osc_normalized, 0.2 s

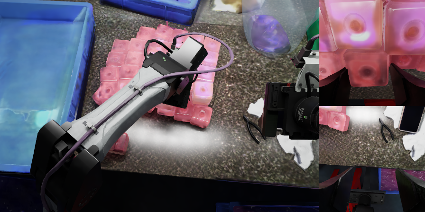R 280 -259 250, 51 2 -86, 5 -100 0, 72. L 389 -14 89, 38 2 -93, -16 -98 -8, 62. Camera 111 -11 705, 38 2 -92, 6 -100 0

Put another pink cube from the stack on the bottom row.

[0.000, 0.000, 0.000, 0.000, 0.000, 0.000, -0.66, -0.005, 0.000, -0.005, 0.001, 0.007, 0.000, -0.40]
